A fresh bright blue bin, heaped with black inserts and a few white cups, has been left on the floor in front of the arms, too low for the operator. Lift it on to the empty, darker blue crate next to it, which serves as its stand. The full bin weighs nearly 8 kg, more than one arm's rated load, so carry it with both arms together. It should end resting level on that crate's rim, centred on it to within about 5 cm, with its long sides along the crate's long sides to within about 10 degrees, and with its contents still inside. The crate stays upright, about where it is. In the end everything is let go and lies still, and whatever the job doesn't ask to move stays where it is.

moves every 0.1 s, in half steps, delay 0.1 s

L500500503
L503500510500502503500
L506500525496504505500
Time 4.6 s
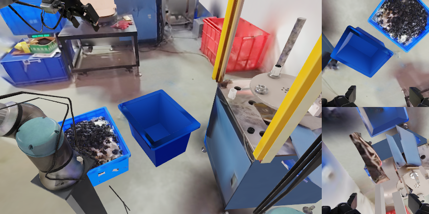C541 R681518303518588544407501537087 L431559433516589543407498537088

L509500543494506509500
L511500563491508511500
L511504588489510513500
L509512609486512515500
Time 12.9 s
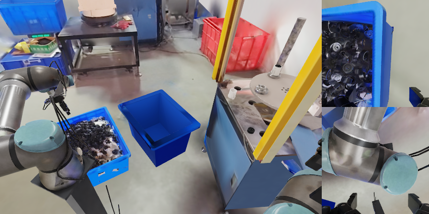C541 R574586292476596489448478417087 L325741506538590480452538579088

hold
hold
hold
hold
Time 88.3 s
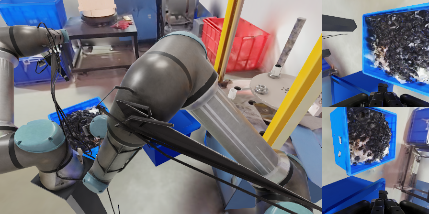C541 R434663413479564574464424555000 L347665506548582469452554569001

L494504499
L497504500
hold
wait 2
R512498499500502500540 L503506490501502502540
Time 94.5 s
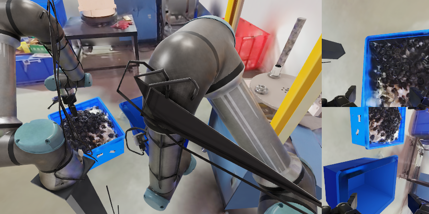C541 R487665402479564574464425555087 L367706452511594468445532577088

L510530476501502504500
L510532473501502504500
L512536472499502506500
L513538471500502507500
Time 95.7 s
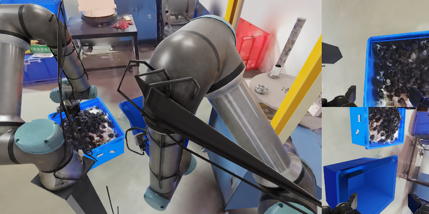C541 R487664402479564574464425555087 L371717442504595468444528578088

L512538472500504507500
L512538472500502507500
L509530479
L508530477
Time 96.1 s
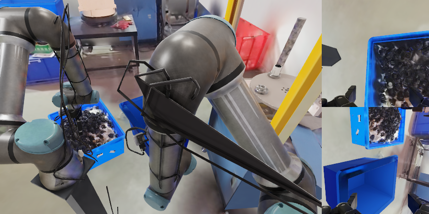C541 R487664402479564574464425555087 L372722439501595469444527579088

L508532477501502504500
L510534476
L510536473501502504500
L512538472499502506500
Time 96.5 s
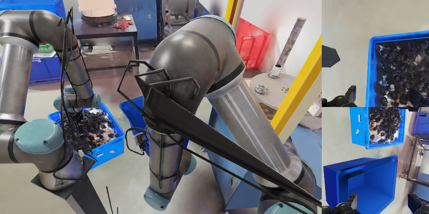C541 R487664402479564574464425555087 L373725436499595469444526579088

L512538472500502507500
L512536472500502507500
L509530479
L508528480
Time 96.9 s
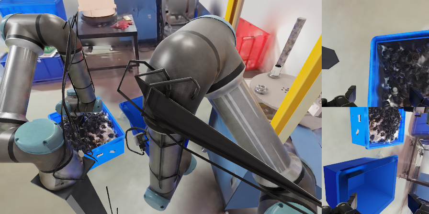C541 R487664402479564574464425555087 L374730433497595469444524579088

L509526481500502503500
L507526483
L507524483500502503500
L506522484
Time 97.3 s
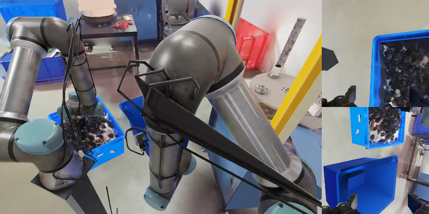C541 R487664402479564574464425555087 L375733430495595469444523580088

L507520485501502504500
L505520487
L506518488
L505516489
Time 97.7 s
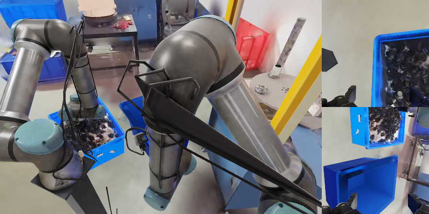C541 R487664402479564574464425555087 L376735429494595469444522580088

L505514489
L503512490
L503512490500502503500
L503510493
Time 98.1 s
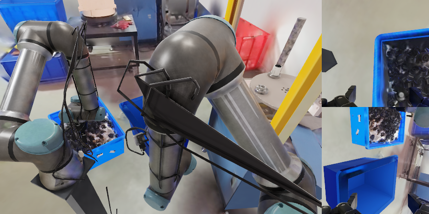C541 R487664402479564574464425555087 L377737427493595469444522580088

L503510493
L503508493
L502508496
L502508496
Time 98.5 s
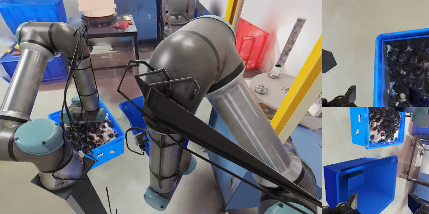C541 R487664402479564574464425555087 L377738427492595469445522580088

L502508496
L502508496
L502508496
L501508494
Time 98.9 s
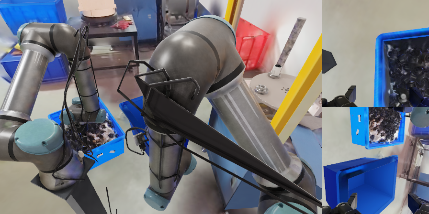C541 R487664402479564574464425555087 L377739426492595469445522581088

L503508493500500503500
L503508493
L502506496
L502506496
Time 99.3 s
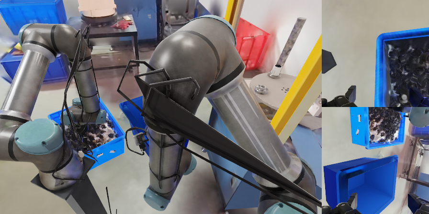C541 R487664402479564574464425555087 L377740425492595469445521580088

L500504497
hold
hold
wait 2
L499512498500500500485
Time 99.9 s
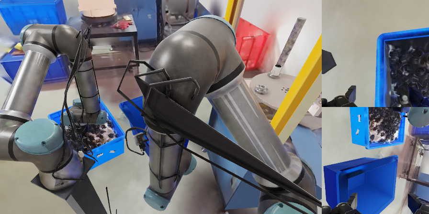C541 R487664402479564574464425555087 L377740425491595469444521580088

L498524497500500500485
L498528497500500500485
L496534498
L497536495502500499487
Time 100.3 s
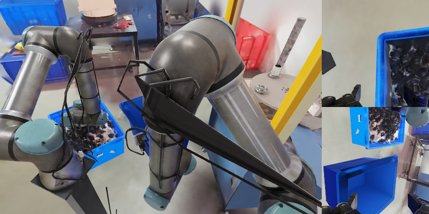C541 R487664402479564574464425555087 L377742424491595469444521580074

L495536494502500499488
L495536494502500499488
L498526497500500500488
L498524497500500500491
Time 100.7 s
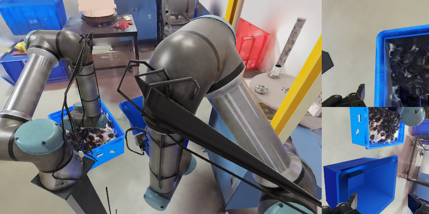C541 R487664402479564574464425555087 L377747423491595469445521581061

L498522497500500500492
L498522497500500500492
L498522497
L498520497
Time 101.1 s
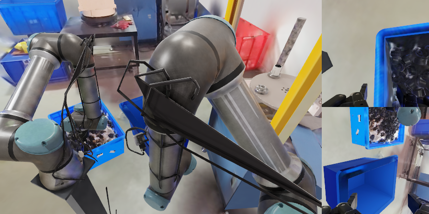C541 R487664402479564574464425555087 L377749423491595469445521581053

L496516498
L496516498500500500494
L496514498500500500494
L498514497502500499494
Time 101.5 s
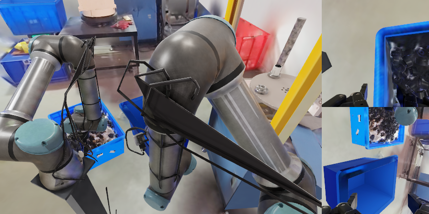C541 R487664402479564574464425555087 L376752422491595469445521581053

L499512498
L499512498
L499510498
L500510500
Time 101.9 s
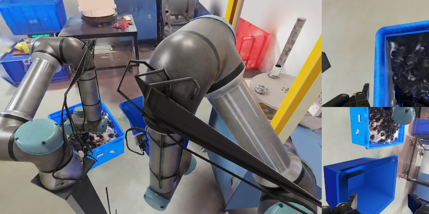C541 R487664402479564574464425555087 L376753421491595469445521581047

L500508500
L498508501
L498506501
L498506501500500500494
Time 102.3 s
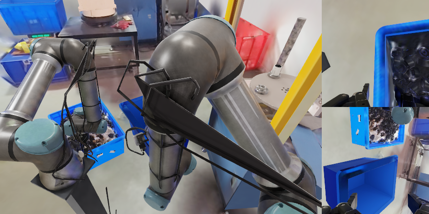C541 R487664402479564574464425555087 L376754421491595469445521581047

L498506501500500500494
L500508500500500500494
L500508500
L500508500
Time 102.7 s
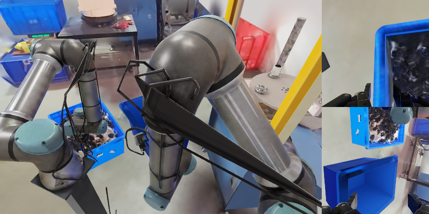C541 R487664402479564574464425555087 L376755421491595469445521581041

L500508500500500500495
L498506501500500500495
L498504501500500500490
L500504503500500500491
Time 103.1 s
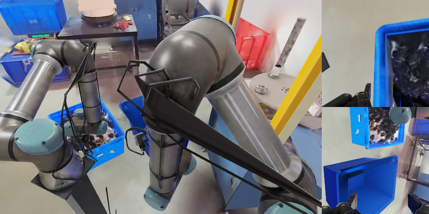C541 R487664402479564574464425555087 L376756421491595469445521581039

L500502503500500500491
L500502503500500500492
L500502503500500500492
L498502501500500500492
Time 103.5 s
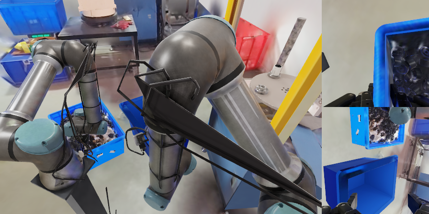C541 R487664402479564574464425555087 L376756420491595469445521581030

L500498503503500500472
L500498503503500500473
L501498504503500500474
L500498503501500502474
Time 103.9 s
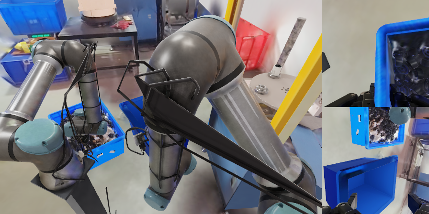C541 R487664402479564574464425555087 L376756420491595469445521581027

L501498504501500502474
L501498504
L501498504
L501498504
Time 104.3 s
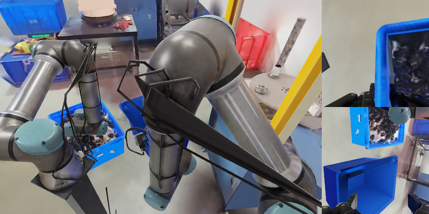C541 R487664402479564574464425555087 L376756420491595469445521581027

L501498504
L501498504
L501498504
L501498504
L501498504
L501498504
L501498504
L501498504
L501498504
L501498504
L501498504
L501498504
L501498504
L501498504
L500498503
hold
L501498502
hold
L500498500
L502498499
hold
L502498496
L502498496
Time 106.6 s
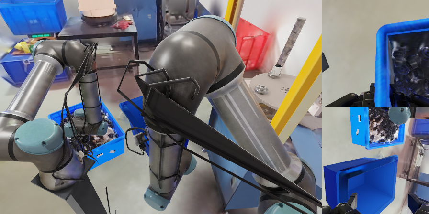C541 R487664402479564574464425555087 L376756420490595469445520581027

L502498496
L503498493
L503498493
L503498493
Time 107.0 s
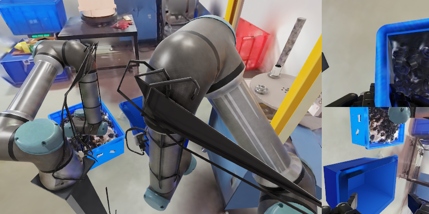C541 R487664402479564574464425555087 L376756420490595470445520581027

L503498490497500500490
L503500490
L503500490
L505500489
L503500488
L503500488
L505500487
L505500487
L505500487
L505500487
L505500487
L505500487
L505500487
L503500488
L503500488
L503500488
L503500488
L503500488
L503500488
L503500488
L504500485
L504500485
L504500485
L506500484494500499490
L504500482
L504500482494500499490
L504500482493500497490
L506500481493500497490
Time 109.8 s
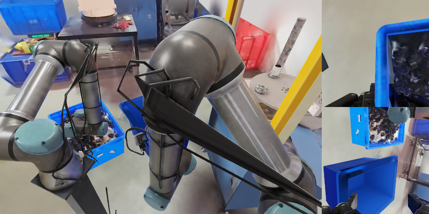C541 R487664402479564574464425555087 L376756420490595470445520581027

L505500479
L506500478
L506500478
L505500477
L505500477
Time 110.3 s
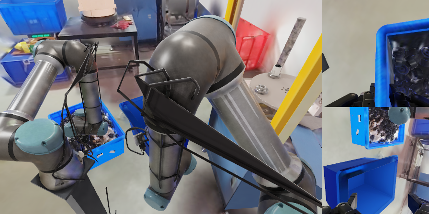C541 R487664402479564574464425555087 L376756420490595469445520581027

L507500475
L507500475
L507500475
L507500475
L507500475
L507500475
L507500475
L505500477
L505500477
L505500477
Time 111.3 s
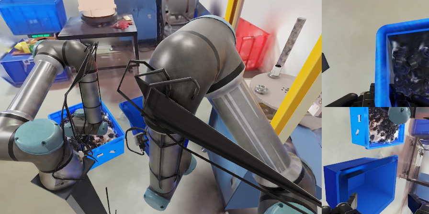C541 R487664402479564574464425555087 L376756420490595469445520581027

L505500477
L504500478
L504500478
L504500478
L504500478
L504500478
L504500478
L504500478
L505500477
L505500477
L505500477
L505500477
L504500475
L506500474
L506500474
L506500474
L506500474
L505500472
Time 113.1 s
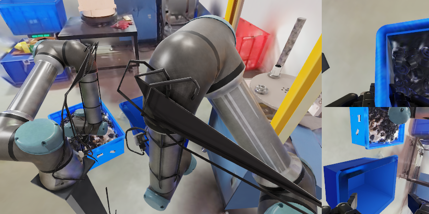C541 R487664402479564574464425555087 L376756420490595469445520581027

L505500472
L506500471
L506500471
L506500474
L506500474
L506500474
L506500474494500499490
L506500474494500499490
L506500474494500499490
L506500474494500499490
L506500474494500499490
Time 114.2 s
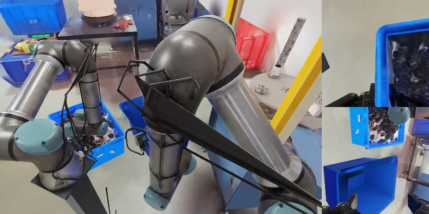C541 R487664402479564574464425555087 L376756420490595469445520581027

L506500474
L506500474
L506500474
L504500475
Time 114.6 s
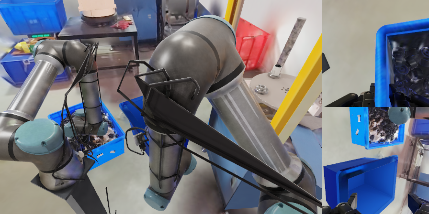C541 R487664402479564574464425555087 L376756419490595469445521581027

L504500475
L504500475
L504500475
L504500475
L504500475
L504500475
L504500475
L504500475
L504500475
L504500475
L504500475
L504500475
L504500475
L504500475
L504500475
L504500475
L504500475
L504500475
L504500475
L504500475
L504500475
L506500474
L506500474
L507500473
L506500471
L508500470
L509498469
L512498465
L513498463494498499490
L515498460494498499490
L516498457494498499490
L500500500500500500490
